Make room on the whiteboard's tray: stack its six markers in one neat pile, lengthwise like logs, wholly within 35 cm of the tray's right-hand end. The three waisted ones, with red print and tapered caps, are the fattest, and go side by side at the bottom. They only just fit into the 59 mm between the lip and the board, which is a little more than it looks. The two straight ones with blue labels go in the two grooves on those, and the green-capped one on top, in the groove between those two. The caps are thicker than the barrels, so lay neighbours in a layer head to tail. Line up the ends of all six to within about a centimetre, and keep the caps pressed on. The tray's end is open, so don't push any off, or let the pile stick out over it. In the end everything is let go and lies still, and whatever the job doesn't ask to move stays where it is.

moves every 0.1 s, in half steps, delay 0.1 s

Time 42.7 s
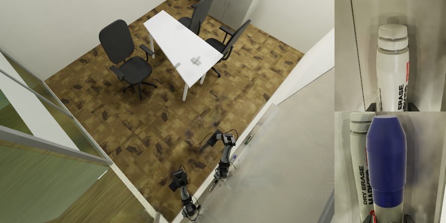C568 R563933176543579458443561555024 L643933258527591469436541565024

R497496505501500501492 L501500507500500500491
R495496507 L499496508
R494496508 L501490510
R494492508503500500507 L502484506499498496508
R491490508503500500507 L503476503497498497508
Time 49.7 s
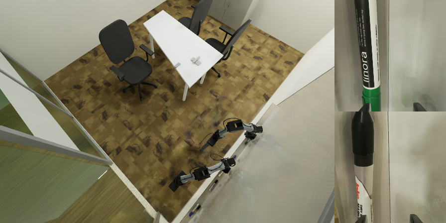C568 R648919263532590471566457438028 L726921342531591471566458438028

R488510489499500508500 L503494500
R489510491501500507500
R489510491501500507500
R489510491501500507500
R491510492501500507500
R491510492501500507500
R491526492501504507500 L507508505
R491540492501506507500 L511516509
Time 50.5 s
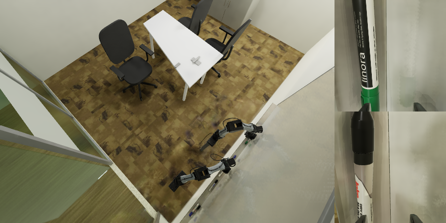C568 R648919263531591471566458438028 L727920343532590471565457437028

R492556494499508508505 L516524515
R492568494499512508505 L520534517
R491566492500510506500 L523540514499500501505
R486558491500508506500 L526540514499502501505
R489542491500506503500 L518538508
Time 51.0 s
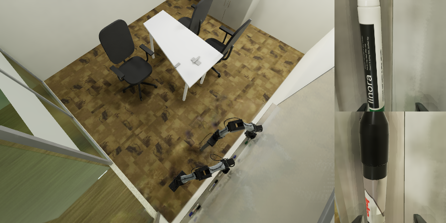C568 R647927263528591470565459436032 L729923346533590472565457437031

R496534493 L508542501497502503500
R496532493 L504538496
R493532493 L498542494496502504500
R491532492 L495542494497502505500
R491532492498504504500 L495540494497502505500
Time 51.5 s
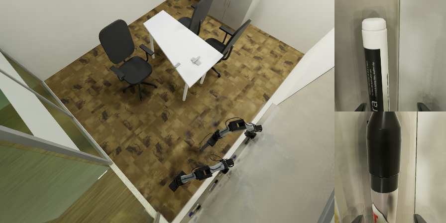C568 R647931263529591471564459435032 L731927347535590473564456437032

R491532492498504504500 L498536494497500505500
R489532491498504504500 L496538493497500505500
R489526491498504507500 L495534494495500507495
R489524491498504507500 L493532493495500507495
R486524491498502507500 L493530493495500507489
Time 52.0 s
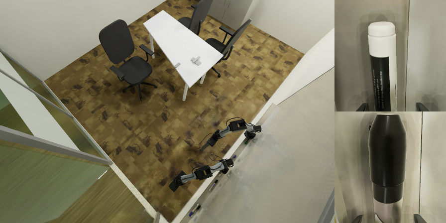C568 R648933263530591471563458435032 L731930347535590473564456437029

R486524491498502507500 L495530491495500507491
R486524491498502507500 L495532491495500507486
R486524491498502507500 L494532490495500507490
R485524489498502507500 L492530491495500507495
R485524492499502508500 L489530491495500510500
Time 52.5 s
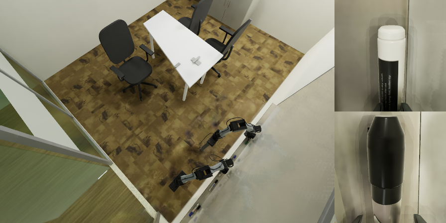C568 R648933263531591471563458435032 L732931347536589473563455437011

R484524491498502510500 L486530491497500511500
R484524491498502510500 L486530491497500511500
R484524491498502510500 L486530491497500511500
R484524491498502510500 L488530492497500511500
R484524491498502510500 L488530492497500511500
R484524491498502510500 L486530491497500511500
R484524491498502510500 L486530491497500511500
R484524491499502508500 L486530491497500511500
R484524491498502510500 L488530492497500511500
R484524491498502510500 L488530492497500511500
R484524491498502510500 L486530494497500511500
R484528491498502510495 L493516495498500510500
R484530491498502510495 L500500497497500508500
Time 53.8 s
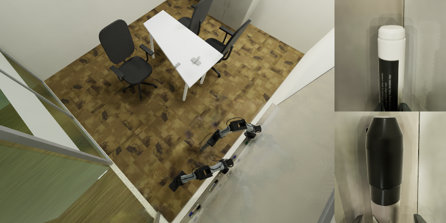C568 R648933263531590471563457435032 L733931347537589472563454437011

R484532491499502508488 L503492500497500508505
R485534489499502508491 L506482500498500507505
R486534491499502508487 L499488499498500507507
R486534491499502508491 L490498498497500508505
R486532491498502510494 L487498501498500507506
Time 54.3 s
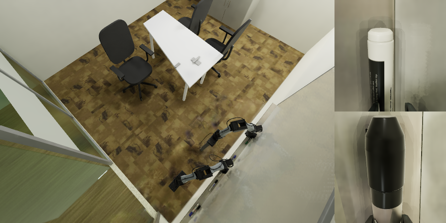C568 R648934263531590471563457435017 L733929347535589472564455437018

R486532491498502510495 L494490502
R486532491498502510495 L495476507499500501500
R486532491498502510505 L498462510
R486530491499502508500 L499448511
R486532491499502508500 L498436510498500494500
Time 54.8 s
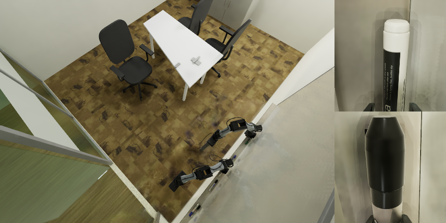C568 R648934263531590470563457435016 L731929348532591472566458438022

R485532492498502510500 L491416511495502491500
R485532492498502510500 L482402510492502491500
R485532492499502511500 L462416491492502494507
R485532492499502511500 L444440467490504498507
R485532492499502511500 L465478451496504504500
